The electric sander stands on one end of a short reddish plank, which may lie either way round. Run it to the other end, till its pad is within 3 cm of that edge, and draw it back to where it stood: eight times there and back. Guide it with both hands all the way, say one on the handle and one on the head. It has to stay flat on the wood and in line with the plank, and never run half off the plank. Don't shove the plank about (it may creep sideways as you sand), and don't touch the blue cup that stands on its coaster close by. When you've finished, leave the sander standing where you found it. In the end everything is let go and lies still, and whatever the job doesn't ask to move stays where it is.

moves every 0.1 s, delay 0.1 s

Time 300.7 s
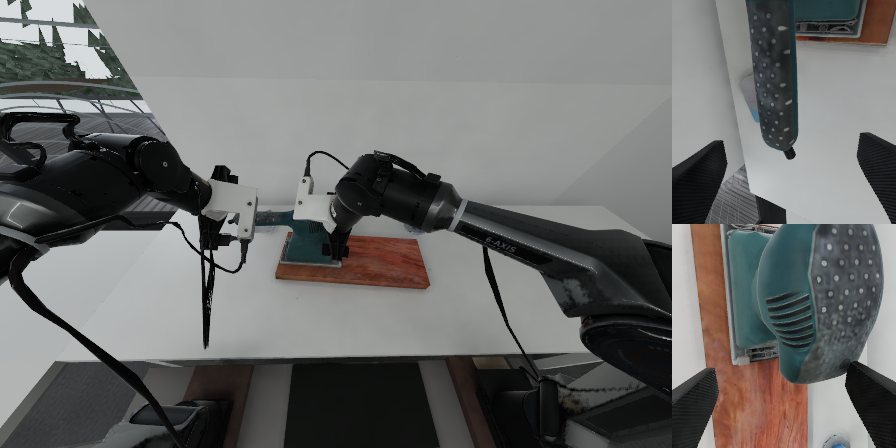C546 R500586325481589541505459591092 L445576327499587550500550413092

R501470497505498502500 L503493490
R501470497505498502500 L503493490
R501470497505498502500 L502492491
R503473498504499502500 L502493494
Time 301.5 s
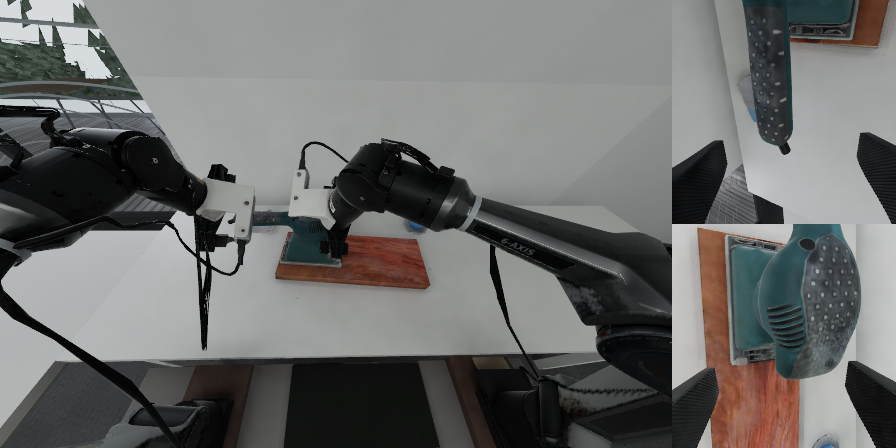C546 R499579324479588543502456590092 L445574325499587549501549413092

R503499502
R502500502
hold
hold
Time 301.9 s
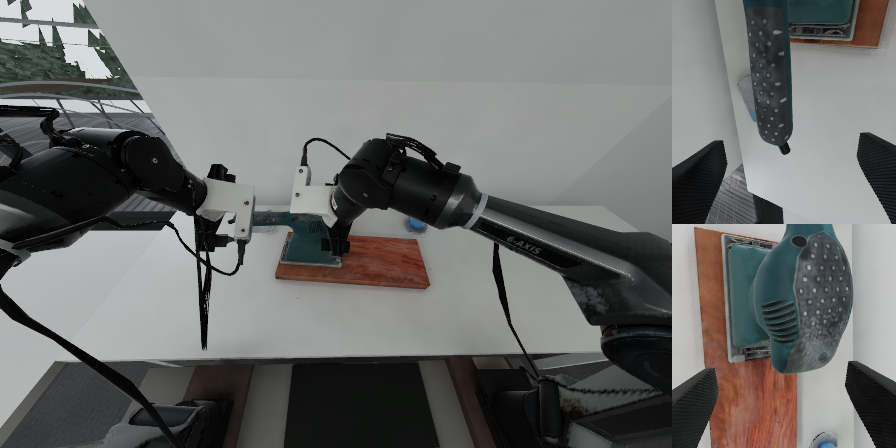C546 R500579324479587544503456590092 L446574325499587549501549413092

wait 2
R497502506502502497500 L502507506503501500491
R494503512505504494500 L504513512508501500491
R493510517506505492500 L505519518511500500485
R493519516505505491500 L503520520512500500489
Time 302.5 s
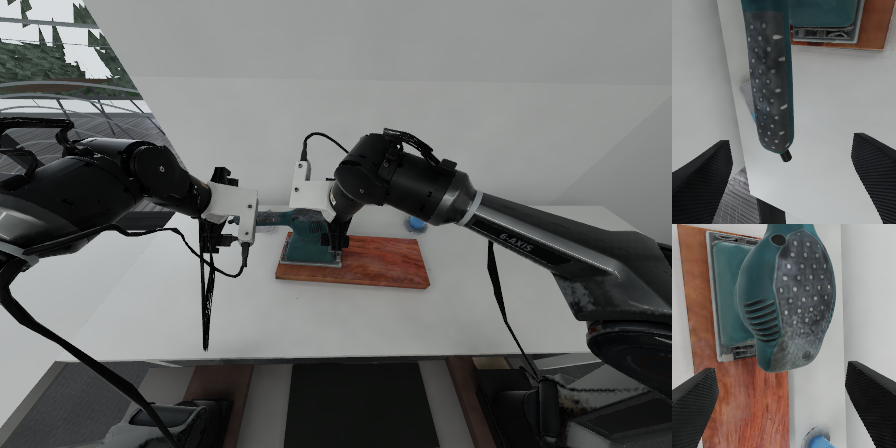C546 R500578328484586549505451587092 L447578327501585553501553415078

R494521513504504491500 L501516519512500501494
R496516508502503494500 L499509514509500502500
R497513506502502495495 L498507513507500502492
R498511505502502496495 L498506512506500501492
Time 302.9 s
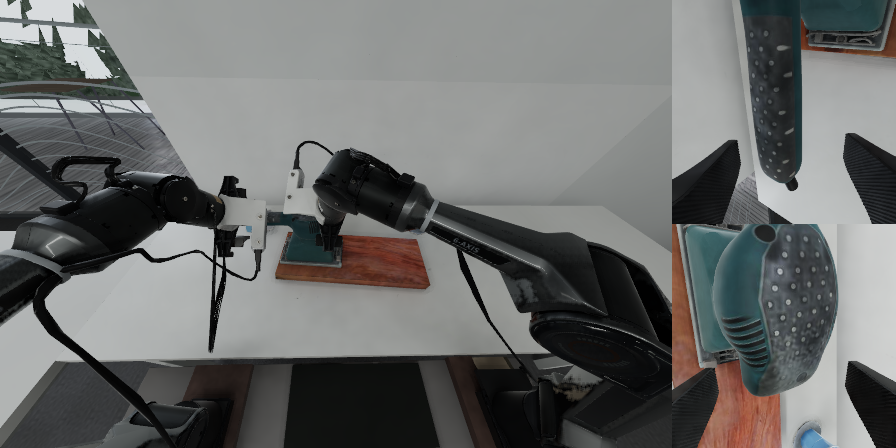C546 R498583332491585552504448585090 L448582331500579561502561421069

R498511505502502496500 L498508512505500501500
R498511505502502496500 L498509512504500501500
R498511505502501496500 L498509512504500502500
R499509503502501497500 L498507510504500502500
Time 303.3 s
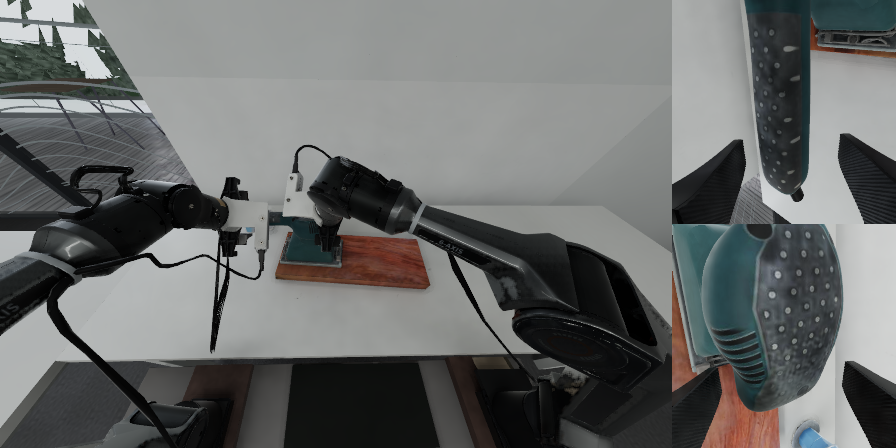C546 R498586334495584554504447584088 L448584333500577564502564423065

R498508503 L498507509503501502500
R498508504 L498507510
R497508503 L498506508
R497507502501499498460 L498504507502501501460
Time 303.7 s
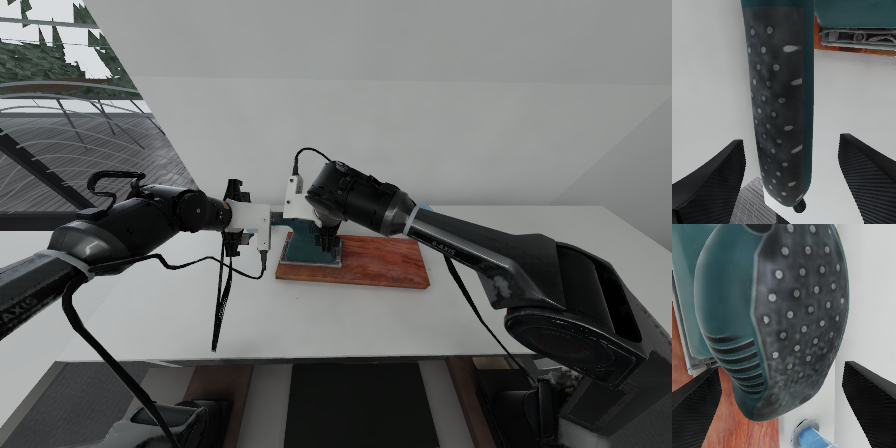C546 R498587335496584554504446584088 L448586335500576565501565424065

R497505501501499498460 L498502505502500501460
R498503500501499499460 L498502505502500501460
R498502501502499499460 L497504502500500501465
R497502501502499499460 L497504502500500501465
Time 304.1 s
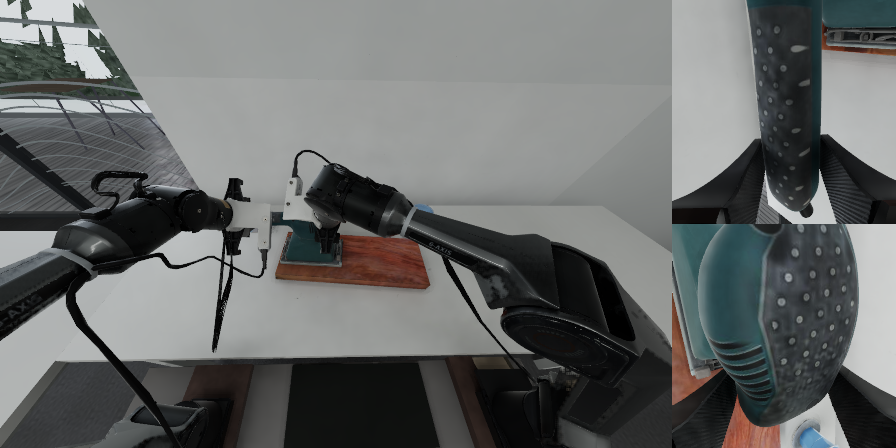C546 R498588334496584554504447584065 L448585335500575566501566425037

R498502501501499499460 L498504502500500501465
R498502502 L499504502
R499502502 L499504502
R499502502 L499504502
R499502501 L499504502
R499501501 L499504502
R499501501 L499504502
R499502501 L499504502
R499501501 L499504502
R499501501 L499504502
L499503502
L499504502
L499504502
L499504502
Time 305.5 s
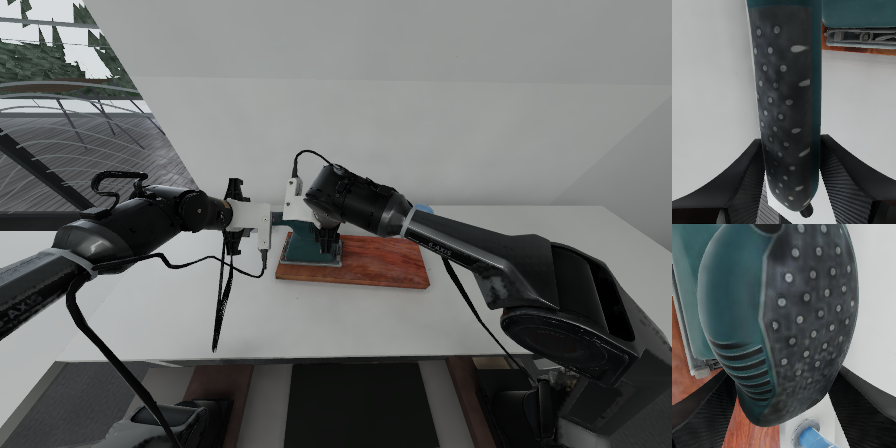C546 R498588335497584554504446584065 L448585335500575566501566425037

R499497500 L500499501
R500493500 L500494500
R500494500 L500494500
R500494500 L499495500
R500494500 L499495500
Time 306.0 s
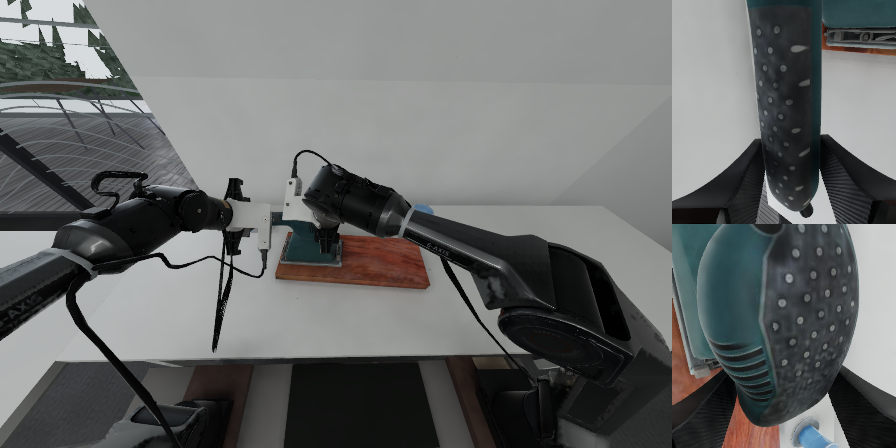C546 R498588335498584554504446584065 L448585335500575566501566425037

R500494500 L499495500
R500494500 L499495500
R500494500 L499495500
R500494500 L499495500
R500495500 L499495500
R500495500 L499495500
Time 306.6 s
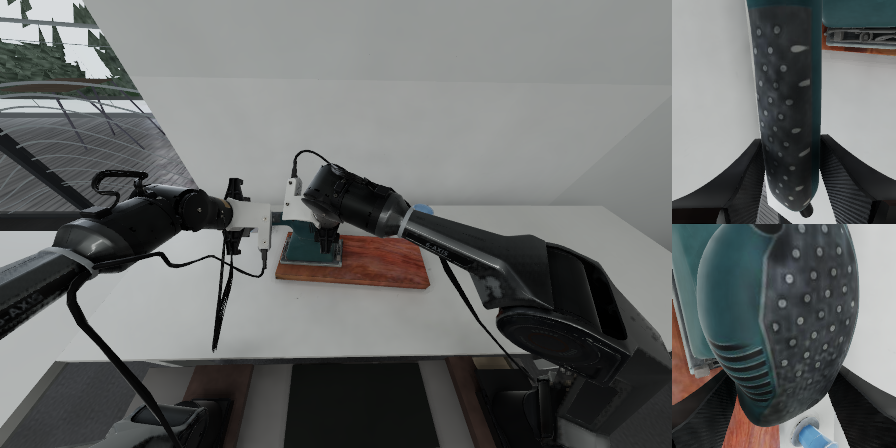C546 R498588335498584554504446584065 L448585336500576565501565424037

R500495499 L500496500
R499496499 L500496500
R500496499 L500496500
R500496499 L500496501
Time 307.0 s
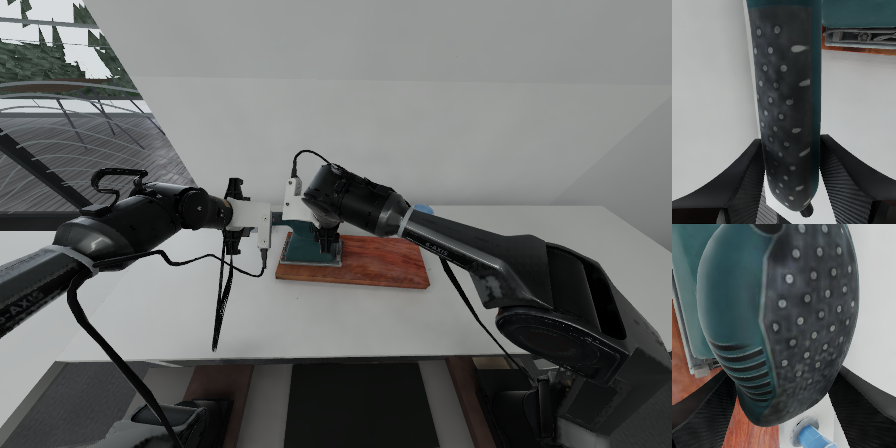C546 R498588335498584554504446584065 L448585335500576565501565424037

R500497499 L500496501
R500497499 L500497501
R500497500 L500497501
R500497500 L500497501
R500497500 L500497501
R500497499 L500497501
R500498500 L500497501
R500498500 L500497501
R500498500 L500497501
R500498499 L500498501
L500498501
L500498501
L500498501
L500498501
R515500499 L510499500
R530502498 L519500499
R533502496 L520501499
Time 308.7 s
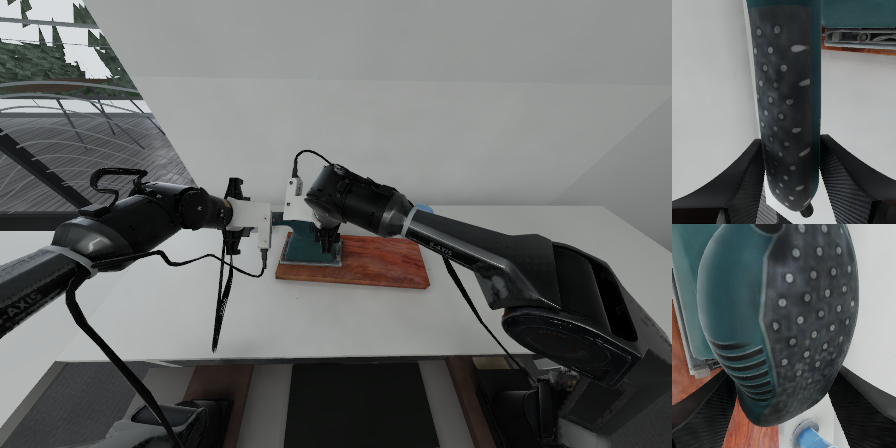C546 R499588334494584554504446584065 L449584335499576565501565424037

R543503496499502497490 L530502500
R550503496499503496490 L537502500
R555503497499503496490 L542501500
R546503498499503496490 L532501502
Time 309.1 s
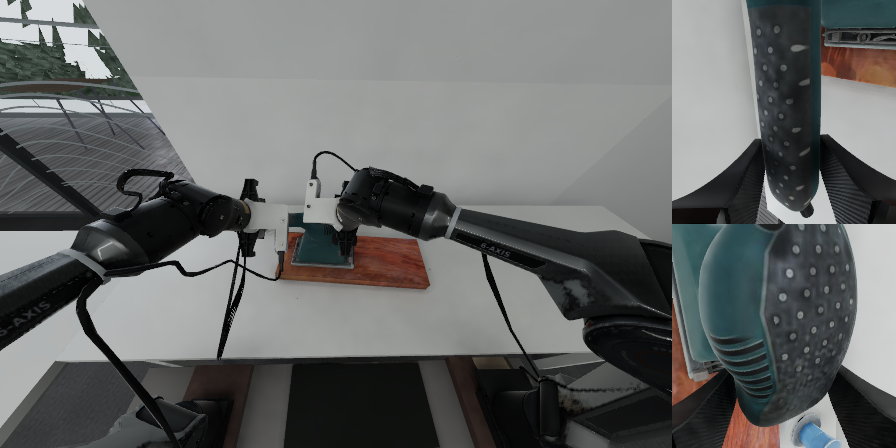C546 R511587333492583555504446584065 L460585333500576565501565424037

R546503499499503496490 L532501503
R547503499499503497490 L534499503
R553503499499503496490 L539499502
R543503499498503496490 L529500502
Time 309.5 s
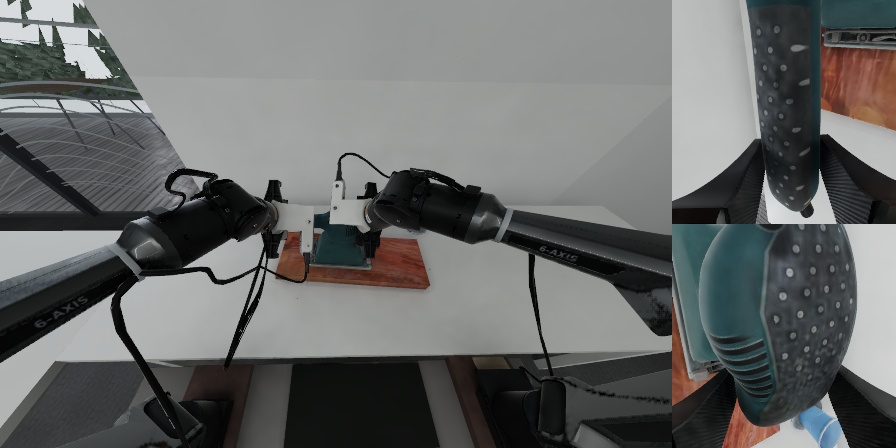C546 R524587332492583555504445584065 L473585333501576565500565424037

R543504498498503496490 L528500501
R544503498499503498490 L530498501501498503490
R549503497499503498490 L535498501502498503490
R540503498498502497490 L525499502502497503490
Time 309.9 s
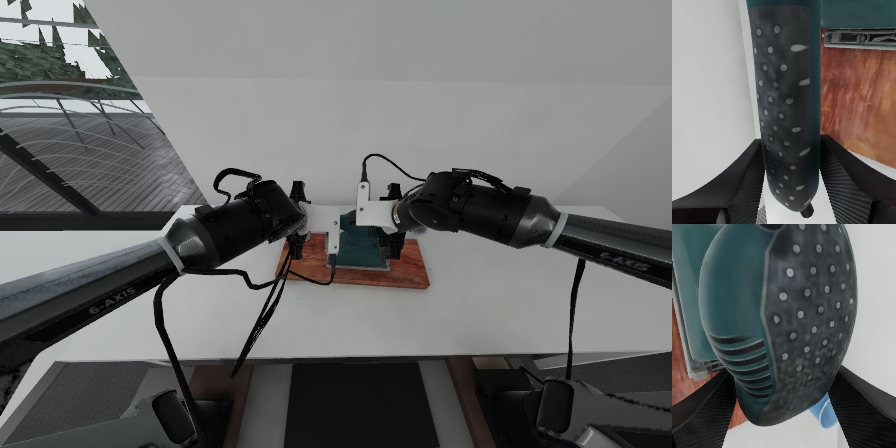C546 R537587331494584554504446584065 L487585332502577564500564423037

R538502499 L524497502502497503490
R538503499 L524497502502497504490
R538504499 L524497502502497505490
R533503499 L520497502502497504490
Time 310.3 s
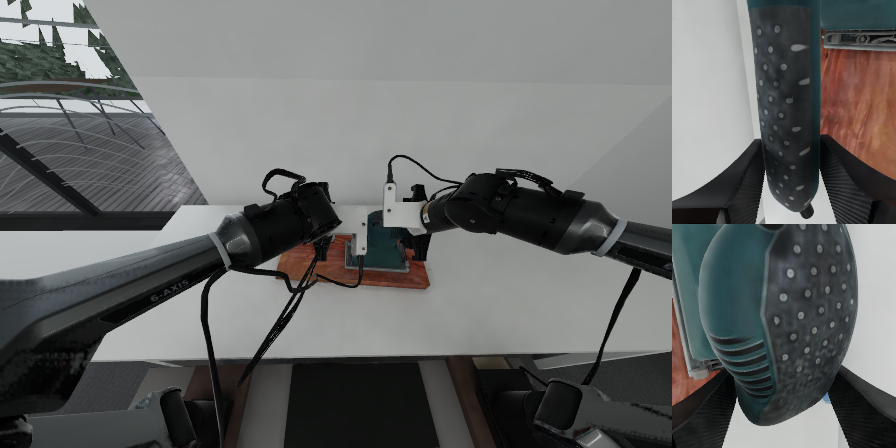C546 R550587330495584554504446584065 L499585331503577564500564423037

R521503500 L507497503503497505490
R514503501 L502498504503496505490
R511503502 L500497504503496506490
R510503502 L501497504503496506490
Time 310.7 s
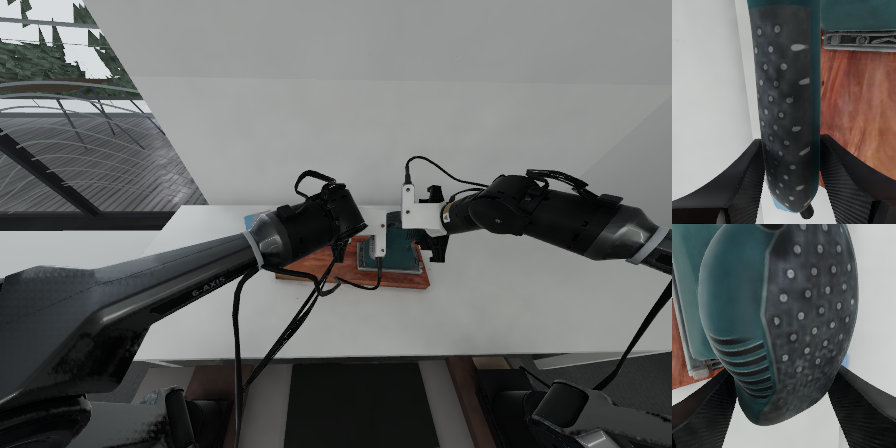C546 R556587330495584554504446584065 L506585331504577564500564423037

R508503501 L499498504503496505490
R505502502 L497498505503496505490
R504503502 L496497505503496506490
R503503502 L496497505503496505490
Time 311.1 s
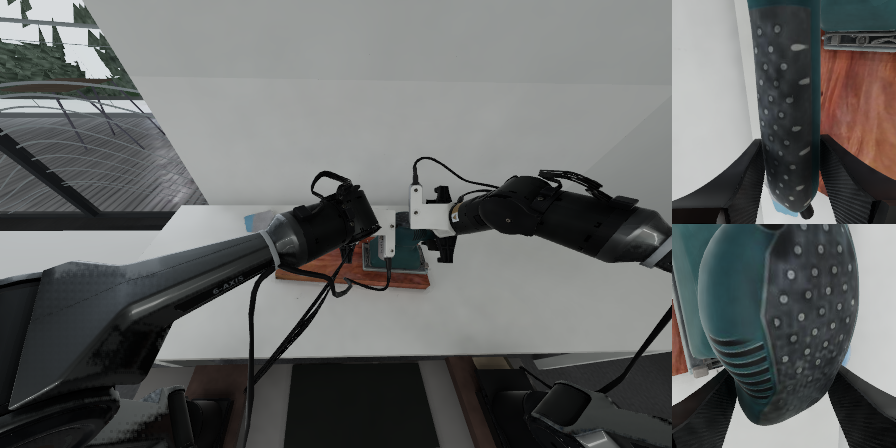C546 R560587329496584554503446584065 L510585330503577564500564423037

R502503502 L496498505503497505490
R501503502 L495498505503497505490
R499502502 L492497505503496505490
R497503502 L490498505503496505490
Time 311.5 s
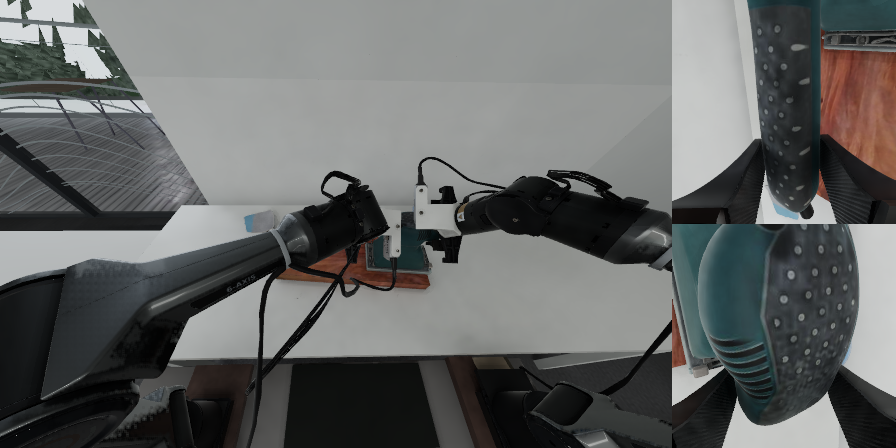C546 R563587329497584554504446584065 L512585330503577564500564423037

R495503503 L489498505503496505490
R495503503 L488498505503496505490
R495502503 L488498505503496505490
R494502503 L488498505503496505490
R495502502 L488498505503497505490
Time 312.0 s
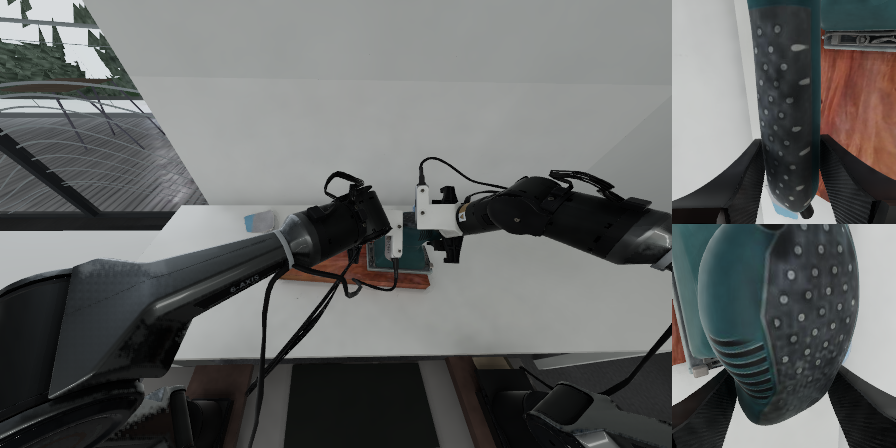C546 R563587329496584554503446584065 L512585330502577564501564423037

R495502502 L489498505503498505490
R496502501 L490498505502498504490
R498502500 L492498504501499503490
R500502499499502502490 L494499503
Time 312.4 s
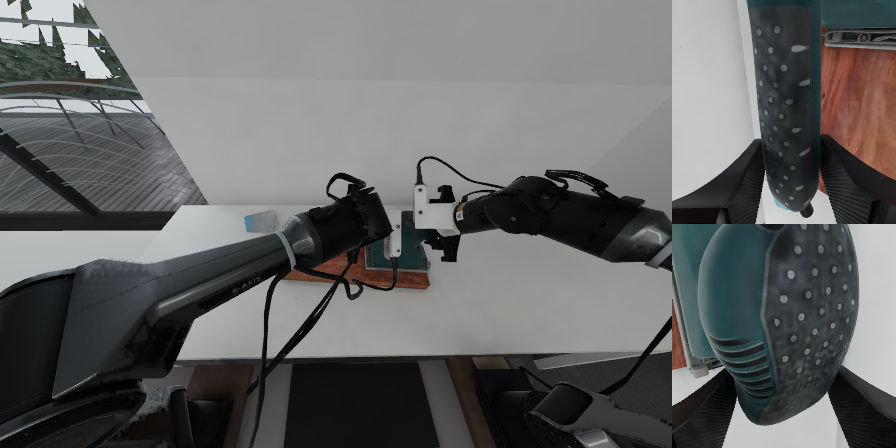C546 R561587330495584554502446584065 L511585330499576565501565424037

R501502499 L495499503
R502502499 L496499502
R502502498 L497499501
R502502498 L498499501
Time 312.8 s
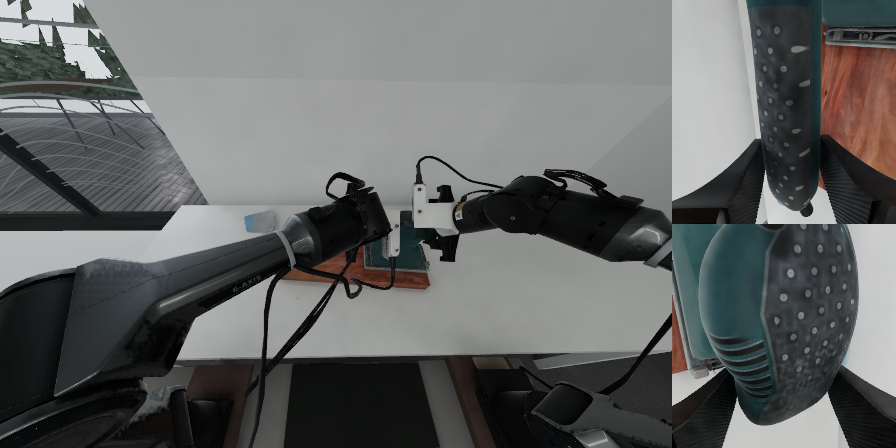C546 R561587330494584554504446584065 L510585331499576565500565424037

R502502499 L498500501
R502501499
R502501499
R502501499
R492501500 L484500501
R482501500 L469500502
R481500501 L467501502
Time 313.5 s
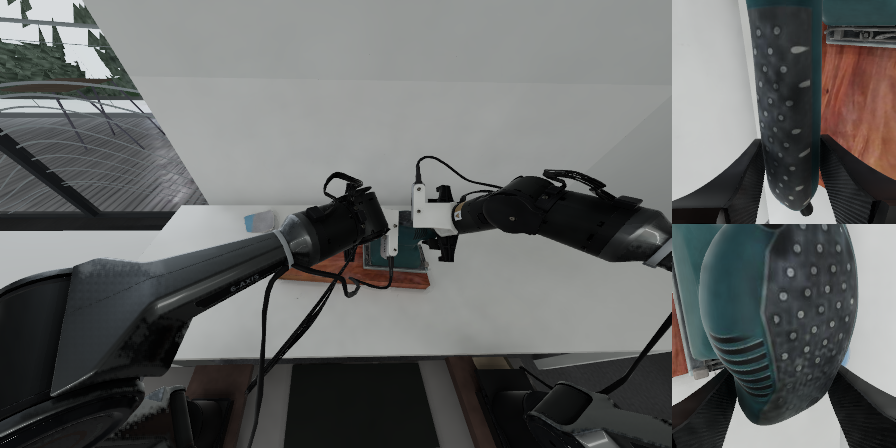C546 R558587330493584554505446584065 L507585332499576566499566424037

R475500503 L462500502
R471500504499501497490 L459500502
R467500505499501496490 L454501502
R479500503499501495490 L465500501
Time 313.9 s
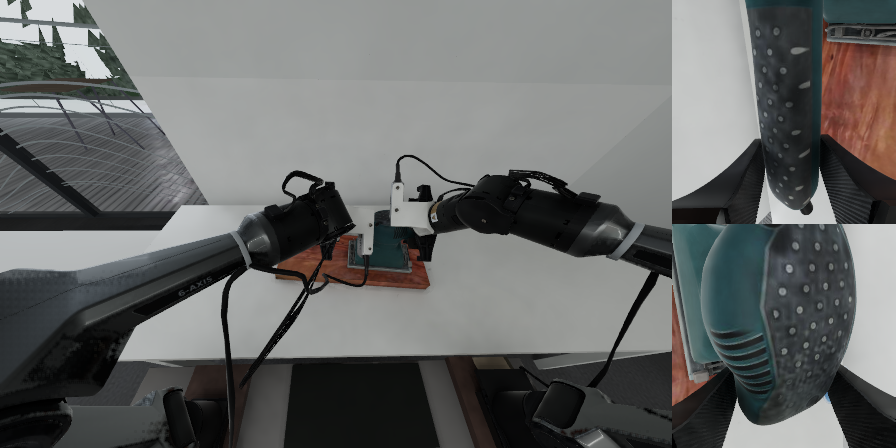C546 R544587331490584554506446584065 L494585333498575566498566425037

R480500503500502495490 L467500501
R479500503500502494490 L466501501
R474500504500502493490 L461501501500500497490
R484500503500502493490 L470501500500499497490
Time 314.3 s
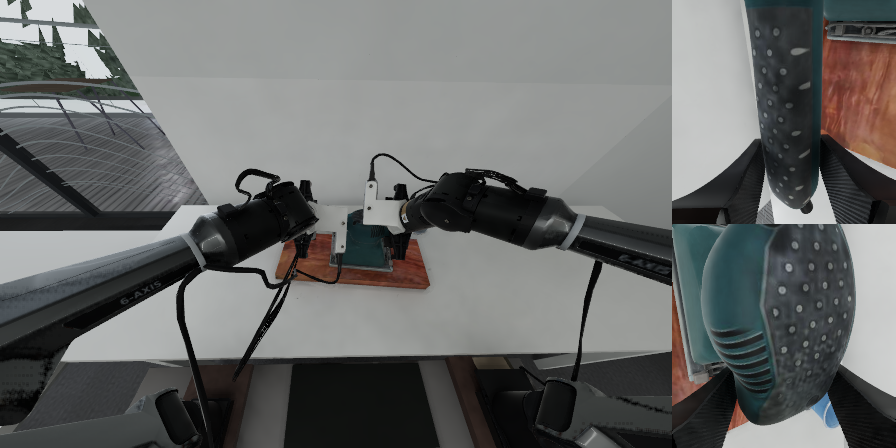C546 R531587331490583554506446584065 L481585334497575566498566425037

R485500504500502493490 L471501500500500496490
R484499504500502492490 L470501501500500496490
R478498505500502493490 L466500502500501496490
R489500505500502492490 L476500502500501496490
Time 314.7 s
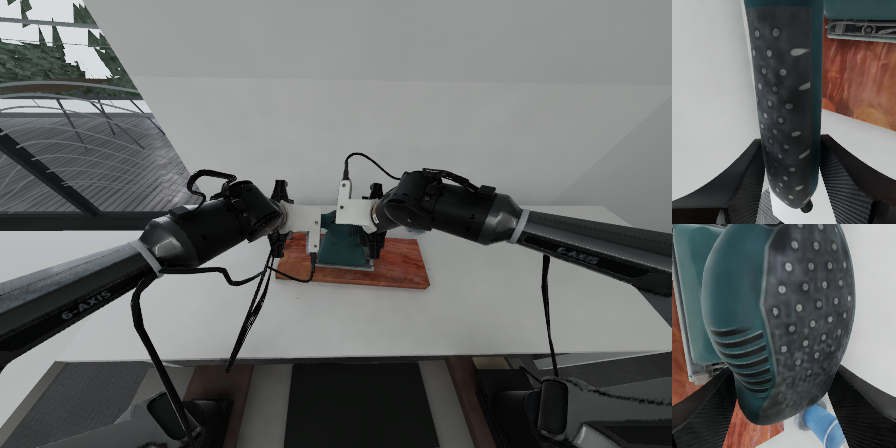C546 R518587332489583554506447584065 L467585334495575566498566424037

R489500505500502492490 L476502503500501495490
R487498507501503492490 L475501504500501494490
R481497508501503492490 L469500505500501494490
R491500507501502491490 L478501504501501494490
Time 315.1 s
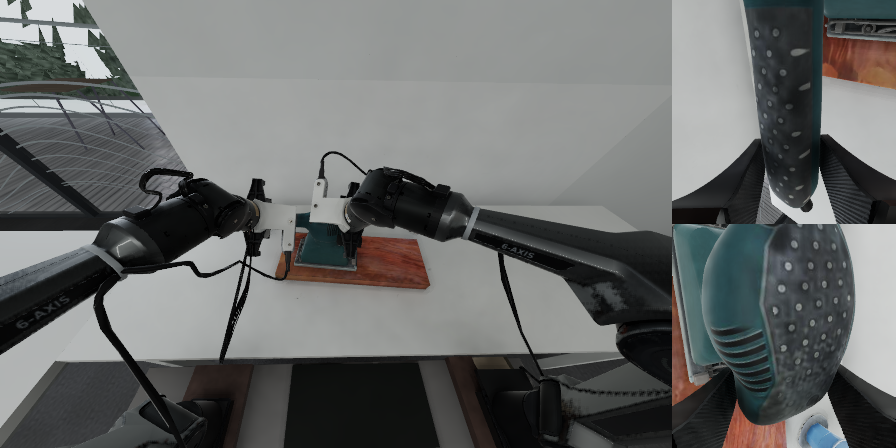C546 R505587332488584553507447585065 L455585334495576564498564424037

R491499508501502491490 L479502505501501494490
R489498509501503491490 L477501506502501493490
R511499507502503491490 L500500506502501494490
R537499506502503492490 L528499505503502494490
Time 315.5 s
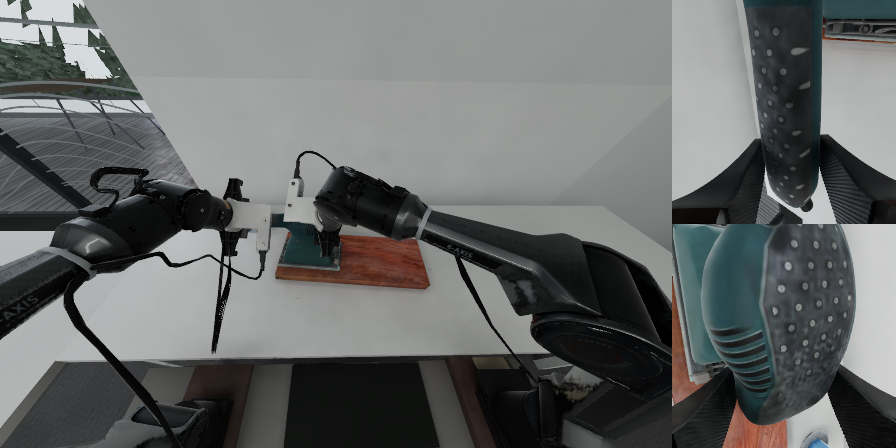C546 R495588332488584553506448585065 L445585334495577563498563422037

R558500505502503491490 L550500504503501493490
R569501505502503490490 L560502504503501492490
R575500504501503490490 L566504504502502491490
R565501505501504490490 L556503506502503491490
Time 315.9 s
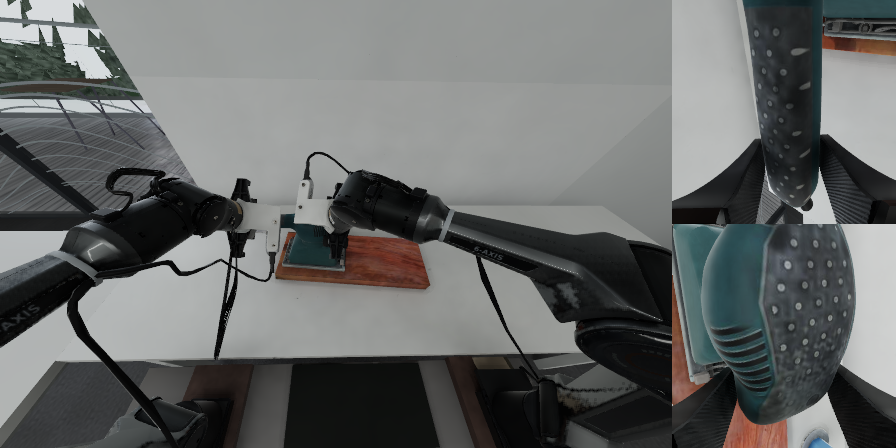C546 R505588331486583554506447584064 L455584332492577564498564423037

R564501505501504490490 L556502505502503492490
R565500504501504491490 L557499504502503493490
R571500503500503491490 L563499502502503493490
R562500503500503491490 L553501501501503492490
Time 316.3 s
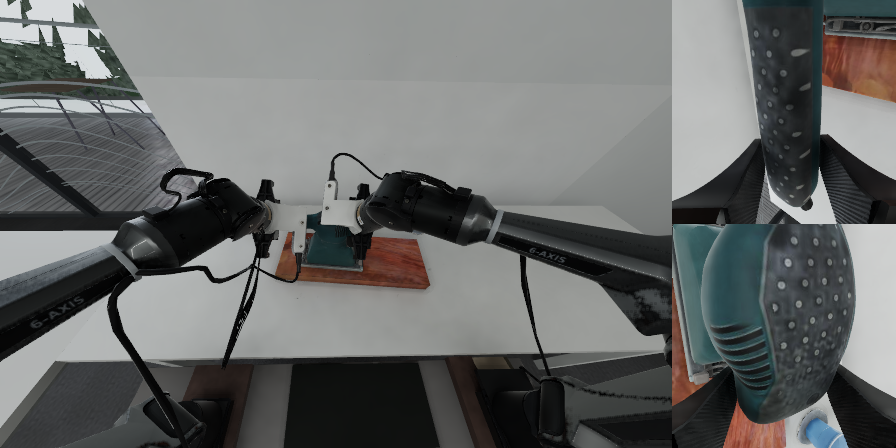C546 R518588331488583554506446584064 L467585333492576564498564424037

R561501502500503492490 L552500500501503493490
R562501500500503492490 L553500499501503494490
R567501499500503492490 L558500498501502494490
R557501499499503492490 L548500498501502494490
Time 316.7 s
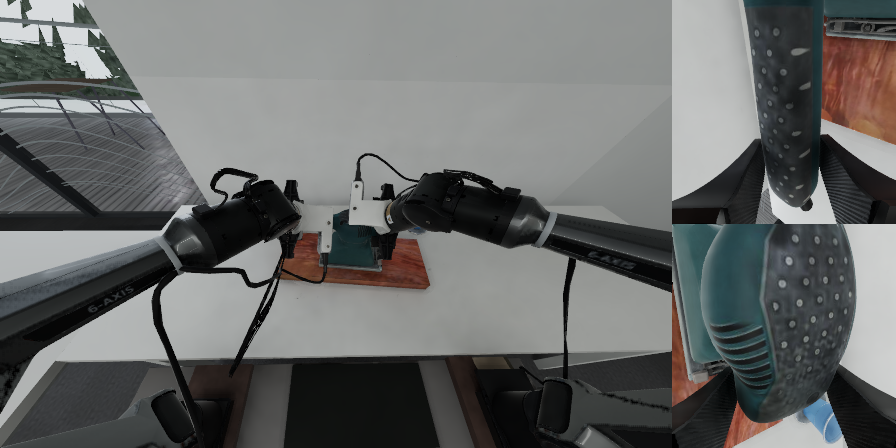C546 R532587331489583554506446584063 L481584333494575565498565424037

R556501498499502493490 L547500497500502495490
R557501498499502494490 L548499496500501496490
R561501497499502494490 L553499494500501496490
R551502497499502494490 L542500494499501496490
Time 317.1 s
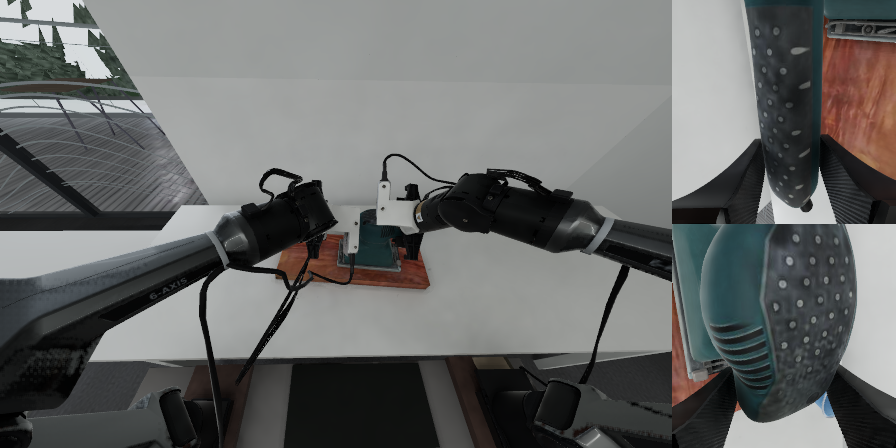C546 R546587331491584554506446584063 L495585333496575566498566425037

R547501497500501495490 L538498494500500497490
R548501497500501496490 L539499494
R525501498500501496490 L516500495
R499501500499501495490 L489501497
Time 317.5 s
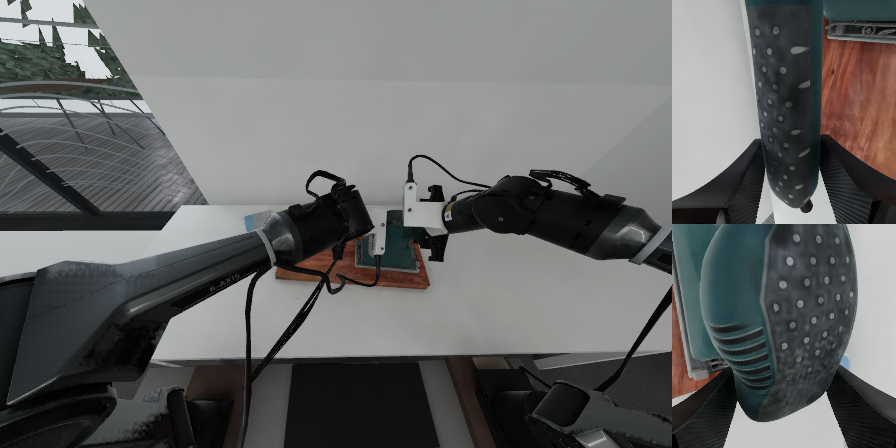C546 R557587330492584554506446584063 L506585332497575566498566425037

R476500502499500496490 L466500499
R466500504499500497490 L455500501
R464501504499501497490 L453501501
R478500503500501496490 L467501500
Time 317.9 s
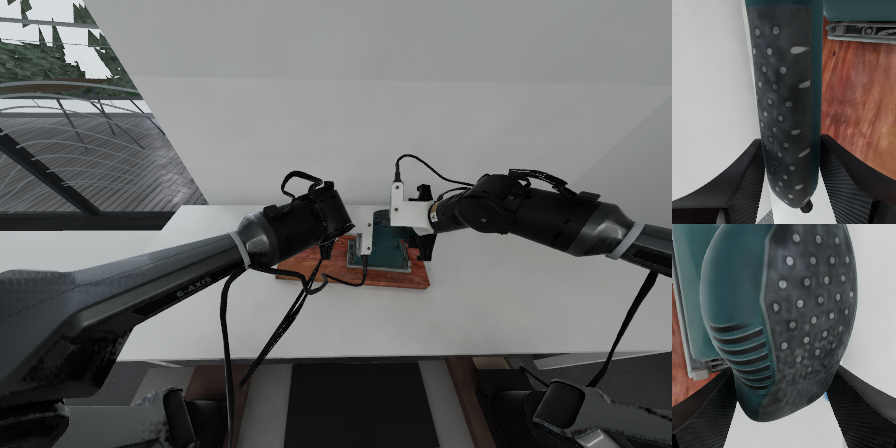C546 R544587331491583554506446584063 L493584333497575566498566425037

R479501503499502495490 L469503500499500497490
R478499503500502494490 L468502500499500496490
R473499504500502494490 L462501501499500496490
R482501503500502494490 L471501500499500497490
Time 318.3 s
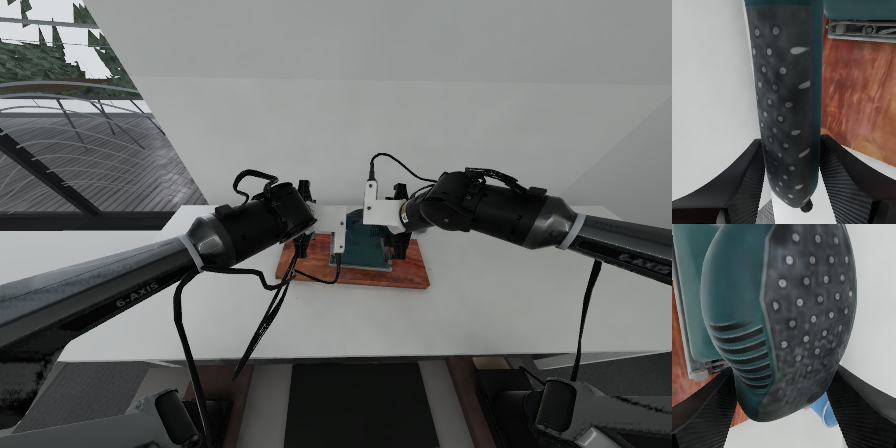C546 R531588331490584554506447584063 L480585334496575566498566425037

R484499504500502493490 L473501500499500496490
R482499505500502493490 L472501501499500495490
R477498506500502493490 L467501502500500495490
R487499505501502493490 L476501501500500495490
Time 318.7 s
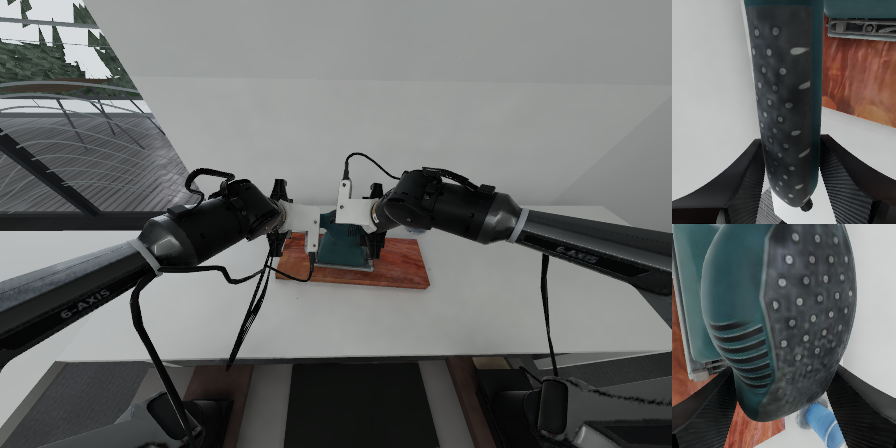C546 R518587332489584553506447585063 L467584334495575565498565424037

R487500506501502492490 L477502502500500494490
R487499506501502492490 L477501503500501494490
R485498507501502492490 L475501504500501494490
R489498508502502492490 L480501504501501493490
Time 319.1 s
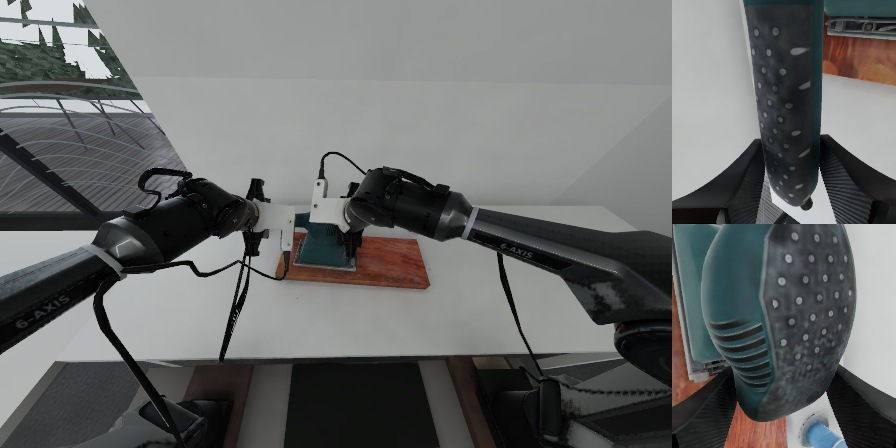C546 R506588332489584553506448585063 L455585334494576564498564424037

R495499508502502491490 L489501504501501493490
R500499508502502491490 L497501505502501493490
R504498508502502492490 L503501506502501493490
R506498508502502493490 L506501506503502493490
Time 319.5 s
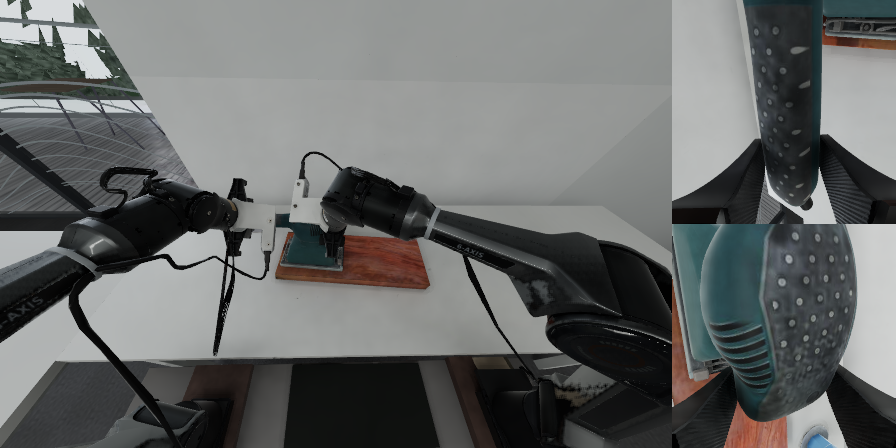C546 R499588332490585552505448585063 L448585334494577563498563423037

R507498508502502493490 L508501506503502493490
R507498508502502493490 L510501506503502493490
R507498508502502494490 L511501507503502493490
R506498508502502494490 L512500507503502493490
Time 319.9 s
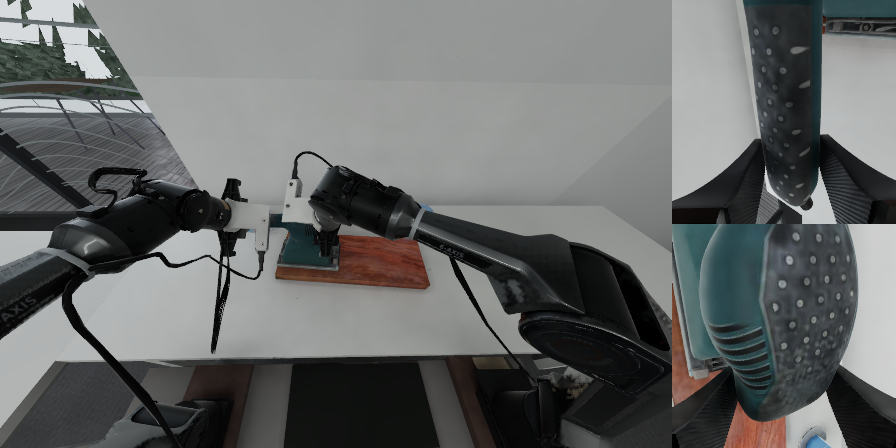C546 R496588332492585552504448585063 L445585334494577563499563423037

R506498508503502495490 L512500507503503493490
R508498508503502496490 L514500507503503493490
R509498507503502496490 L516500508503503493490
R510498508503502496490 L517500508503503493490
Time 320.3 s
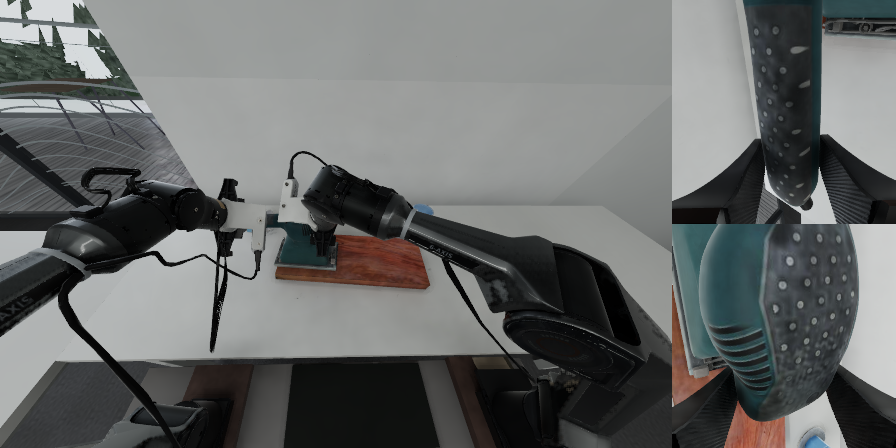C546 R495588332493585552504448585063 L444585334494577563499563422037

R510498508503502496490 L518500507503503493490
R511498508503502496490 L518500507503503493490
R511498508503502496490 L518500508503503493490
R510498507502501496490 L517500507503503493490
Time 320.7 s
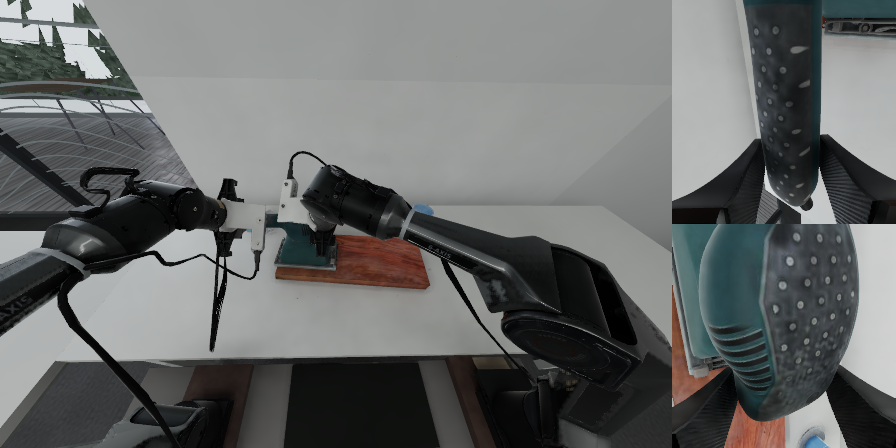C546 R495588332493585552504448585063 L444585334494577563499563422037

R510499507502501497490 L516500507503502494490
R509499506502501497490 L515500506503501494490
R508498505501501497490 L513500505503501495490
R506499504 L511499503502500496490
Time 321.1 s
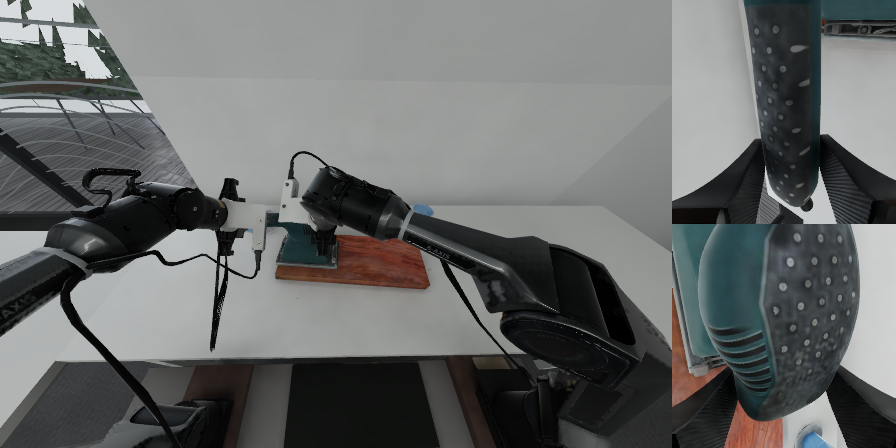C546 R496588333495584554504446584063 L445585335496576564499564423037

R505499503 L510500503501500496490
R504499502 L509500502501500496490
R503499502 L507500502501500497490
R502499501 L507500501501500497490
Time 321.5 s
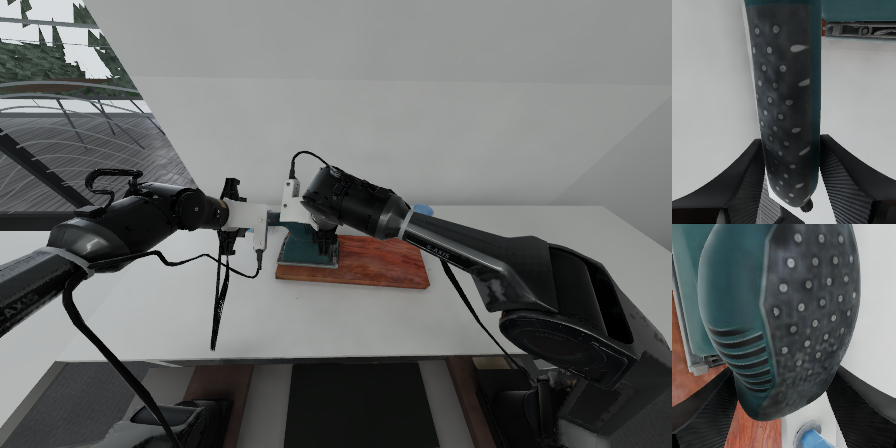C546 R497588334496584554504446584063 L445585335497576565499565424037

R501499501 L506500501
L504500500
R498499499 L503500499
R497499499 L502500499
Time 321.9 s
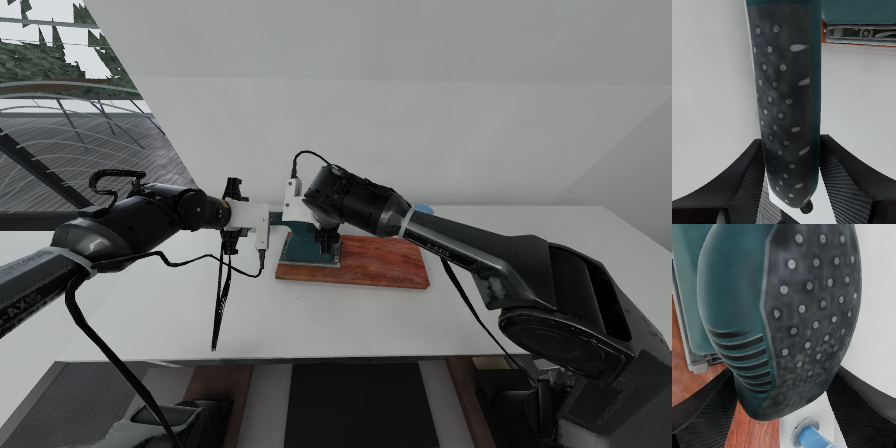C546 R498588334498584554503446584063 L447585336499576566500566424037

R497499499
R497499498
R497499498
R497499499
R512499497 L509499499
R527500496 L518499498
R534500496 L522499497
R538500495 L526499497
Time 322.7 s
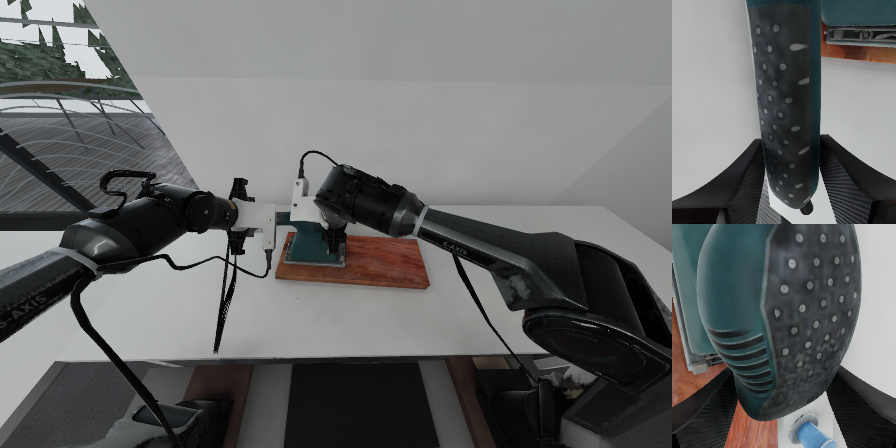C546 R505588334497584554503446584063 L453585335501575566500566425037

R541501494 L528499497499498502490
R544501493 L531499497499498503490
R533501494 L520499499499497504490
R532501494 L518498499499497504490
